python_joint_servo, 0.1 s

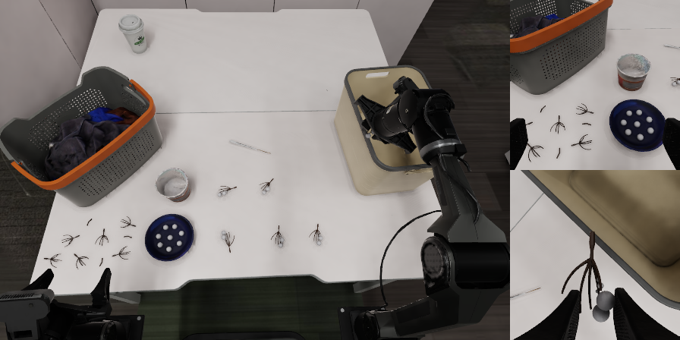R joints -1 98 -94 -2 67 44, 421 -320 278, 41 -1 -91, -66 -70 -29, 24. L joints 1 -1 -28 -2 63 3, 104 305 268, 88 0 -47, -1 -100 -2, 100. Camera -2 -2 866, 48 -5 -88, -3 -100 3
right.servo_j([-0.023, 1.711, -1.647, -0.041, 1.162, 0.770])
right.gripper.move(0.024)
left.servo_j([0.021, -0.022, -0.493, -0.026, 1.098, 0.054])
left.gripper.move(0.100)

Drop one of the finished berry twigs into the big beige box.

right.servo_j([-0.174, 1.796, -1.717, -0.044, 1.146, 0.741])
right.gripper.move(0.019)
